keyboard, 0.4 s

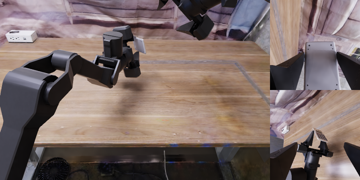R 109 192 561, -41 60 69, 75 65 -12, 82. L 11 333 657, 40 6 91, -24 -96 16, 52. Camera 495, 2 65 76, 100 -3 0

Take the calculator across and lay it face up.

R> a10 f3 s3 k2 e3 L> d34 r43 s18 i3 e12 l25 x7
